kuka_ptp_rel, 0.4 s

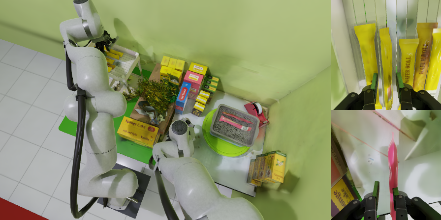R joints -61 -12 107 -151 23 153 43, 317 31 68, 2 -1 -100, -26 -96 1, 27. L joints 18 45 20 -58 -15 100 132, 663 614 248, 0 -1 -100, -99 10 0, 36. Camera 107 26 1134, 33 12 -93, 34 -94 0

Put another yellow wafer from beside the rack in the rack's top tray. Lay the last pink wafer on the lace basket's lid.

R: PTP_REL {A1 26.44, A2 -6.85, A3 -31.69, A4 -0.30, A5 6.67, A6 -8.47, A7 -26.83}
R: GRIP(26.7)
L: PTP_REL {A1 0.58, A2 -3.33, A3 0.56, A4 2.56, A5 0.67, A6 -5.79, A7 -0.03}
L: GRIP(35.4)
